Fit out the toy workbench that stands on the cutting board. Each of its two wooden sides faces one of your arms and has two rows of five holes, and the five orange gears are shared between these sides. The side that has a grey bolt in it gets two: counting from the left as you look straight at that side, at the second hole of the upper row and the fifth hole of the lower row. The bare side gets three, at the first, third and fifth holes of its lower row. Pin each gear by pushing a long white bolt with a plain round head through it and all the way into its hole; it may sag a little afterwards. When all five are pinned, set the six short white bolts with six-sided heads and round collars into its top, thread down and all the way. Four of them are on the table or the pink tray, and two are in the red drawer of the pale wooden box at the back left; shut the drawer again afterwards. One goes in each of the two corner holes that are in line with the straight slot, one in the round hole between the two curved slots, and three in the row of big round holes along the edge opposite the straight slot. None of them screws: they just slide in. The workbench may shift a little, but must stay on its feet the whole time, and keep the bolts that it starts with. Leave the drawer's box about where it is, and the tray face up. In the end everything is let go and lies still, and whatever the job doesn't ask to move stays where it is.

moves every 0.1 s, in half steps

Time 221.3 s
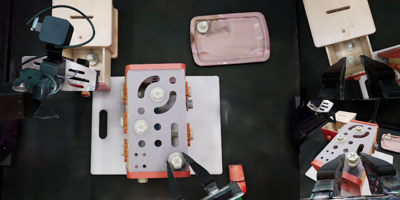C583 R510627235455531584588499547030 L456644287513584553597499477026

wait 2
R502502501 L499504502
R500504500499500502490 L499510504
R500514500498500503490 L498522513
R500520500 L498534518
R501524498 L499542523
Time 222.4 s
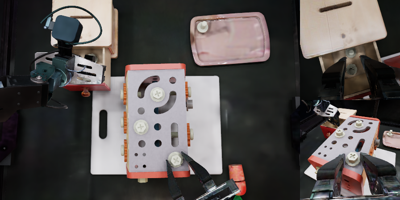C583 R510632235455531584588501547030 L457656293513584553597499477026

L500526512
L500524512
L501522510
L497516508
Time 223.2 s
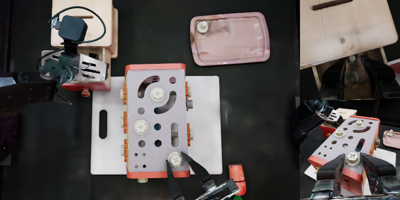C583 R510632235454531584588502547030 L457662296514584553597499477026

L498510506
L498510503
L498508503
L496504502
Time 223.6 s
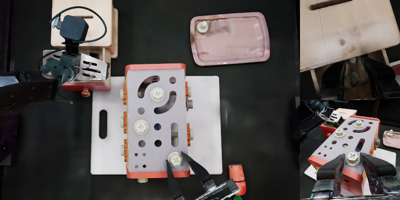C583 R510632235454531584588502547030 L458663297514584553597499477026

L496502502
L497502501
hold
hold
L497500501500498500474
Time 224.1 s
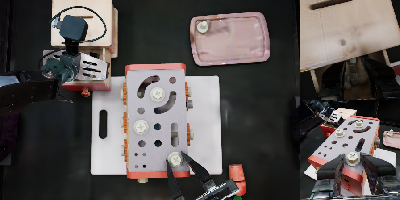C583 R510632235454531584588502547030 L457663297513584553597499477019

L500500500500498500474
L499500502500498500487
L500500500500500500491
L500500500500500500491
L500500500500500500491
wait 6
R500502500500500500514 L498490496
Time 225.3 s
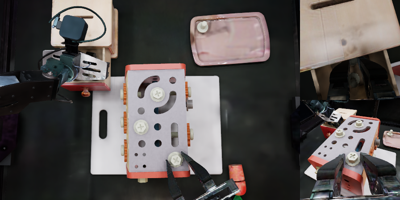C583 R510632235454531584588502547030 L457663297513584553598499478009

R500500500500500500511 L498482492
R500500500500500500509 L499458480
L500440471
R503488495 L502424463
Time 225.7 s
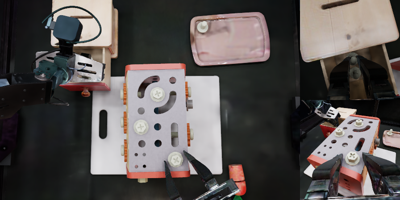C583 R510632235455531584588501547039 L455657294511584553598501479009

R506482487 L505416463
R497466486494496501500 L501406472503502495491
R484450487487492501500 L499402480505502496491
R452432507477486506500 L479398496516500494491
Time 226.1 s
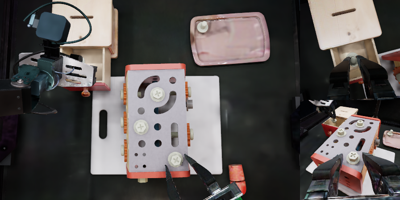C583 R509629233452534581586501551039 L453643290511583555598501479009

R426426526470478509500 L461400508524498492491
R408418550469474511509 L451404516534496489491
R401412560471470515509 L445412522538496486491
R404402557478466519505 L454416523541498481491
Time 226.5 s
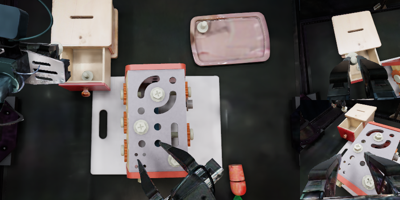C583 R495619240438545565576512564047 L444627293515570570598497482010

R407398554484462521500 L463418524540500478491
R417396551490460522500 L476422518539504477491
R425396549496460524500 L484424513537506476491
R438400548501460524500 L496428509536508474491
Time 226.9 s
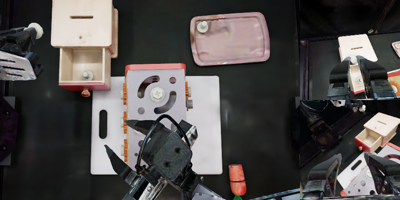C583 R481607248421541545557522579047 L439614296524550583597486480010

R446404546506460523500 L504428505536510474491
R460412543509460523500 L514432497534516474491
R471418541511460524500 L522434493534518474491
R484432535515460521500 L531442482532522476491
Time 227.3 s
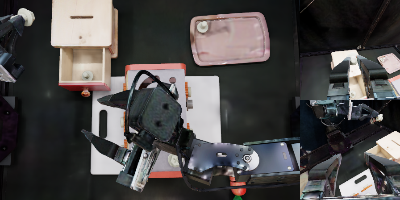C583 R474596255408530526533522592047 L440602296537527589592473470010

R494448532517460518500 L538446475531526477491
R504462527517460518500 L547452464531530482491
R511470524514462519500 L553456458530532484491
R521484519515462517500 L560468448530532486491
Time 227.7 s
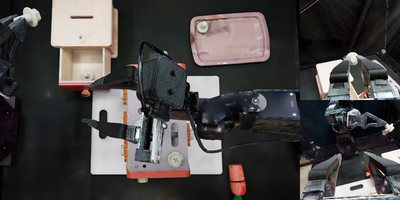C583 R474592259402520505508513599047 L447594291553507584581468451010

R529492514517462518500 L564474439531534489491
R538502511512462518500 L565488433531534496491
R543506507508464517500 L567496429531532501491
R536504507506474513500 L552500446525524502491
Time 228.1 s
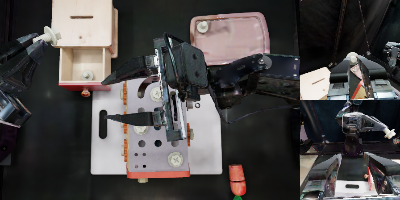C583 R479595260402513484485505599047 L457592281567491573569474433010

R538508503503476514500 L549506443524522504491
R545514501503472514500 L550510437525522502491
R546514503502474516500 L551512436522522503491
R542514506500478514500 L551514433522522503491
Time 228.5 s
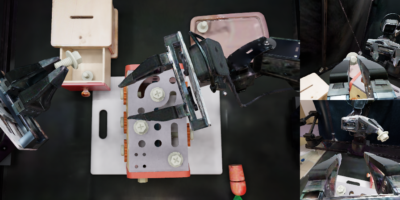C583 R487599259405507469469500595047 L465594272576483563561483422010

R539518502497480512500 L551514433523522501491
R537520498494480513500 L551516428523522501491
R520514499495488511500 L546516432522520500491
R503506502496494507500 L539514440518516498491
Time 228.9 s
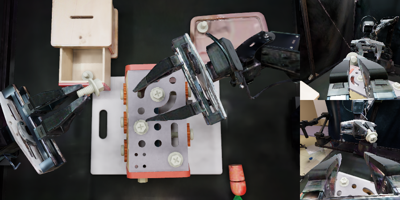C583 R492602257409502459459499591047 L472596262582477553552493415010

R494498498495498504500 L531510449516514498491
R492496502 L527504455511512498491
R491492499497498505500 L521498464509510497491
R492492497498498506500 L519496471505508496491
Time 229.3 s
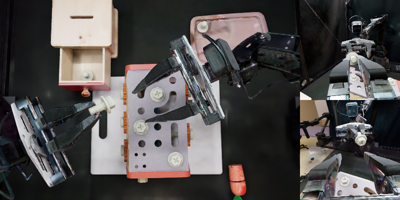C583 R492604257409501458458500591047 L476599255585473545546500411010

R491488496 L515494477505506496491
R489486498 L512496477503506495491
R488484497 L512494477503506495491
R487484498 L512496477502506497491
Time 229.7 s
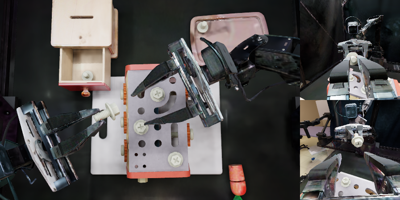C583 R491605256410501457457500590047 L478600253586471542544501410010

R486482500 L512496477502506497491
R486482500 L511494479502504497491
R489480502 L507492485
R491482503 L505492489
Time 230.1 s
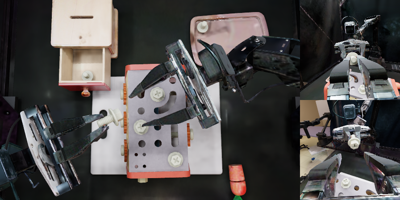C583 R490605255410501457457500590047 L479600251587470540542502409010

R491482503 L503492492
R491482503 L503492495
R492482505 L503492495
R495488504 L503492495
